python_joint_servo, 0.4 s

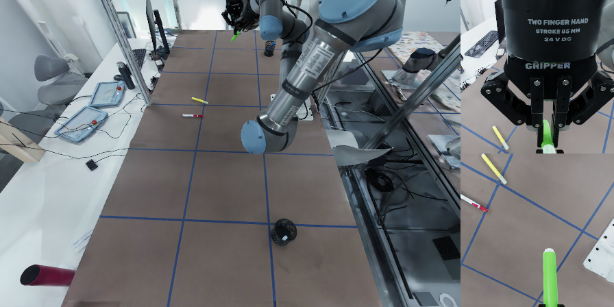R joints 44 -17 109 -138 131 122, 380 34 500, -12 23 -97, -88 -48 0, 14. L joints -41 -130 -142 -87 -110 -19, 360 73 531, 33 -62 -71, -88 -48 0, 15. Camera 380 1054 923, 2 -58 -82, -100 -3 0
right.servo_j([0.764, -0.293, 1.895, -2.402, 2.285, 2.136])
right.gripper.move(0.014)
left.servo_j([-0.709, -2.260, -2.474, -1.513, -1.921, -0.333])
left.gripper.move(0.015)

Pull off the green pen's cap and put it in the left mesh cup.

right.servo_j([0.763, -0.292, 1.895, -2.400, 2.287, 2.136])
right.gripper.move(0.000)
left.servo_j([-0.771, -2.274, -2.548, -1.425, -1.983, -0.331])
left.gripper.move(0.000)
